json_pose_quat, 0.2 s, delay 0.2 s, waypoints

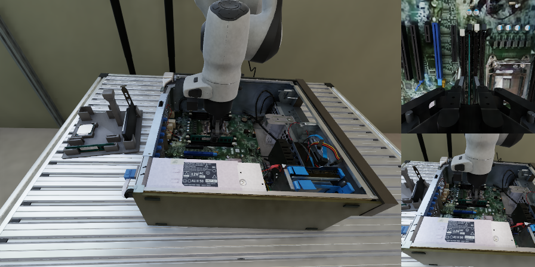R 356 161 59, -1 3 -100, -87 -50 -1, 13. Camera 709 295 453, -62 -32 -72, -50 86 5
{"arm": {"position": [0.356, 0.161, 0.059], "rotation": [0.009, -0.865, 0.502, 0.009], "gripper": 0.013}}

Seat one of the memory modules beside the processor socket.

{"arm": {"position": [0.354, 0.160, 0.059], "rotation": [0.006, -0.864, 0.503, 0.014], "gripper": 0.010}}
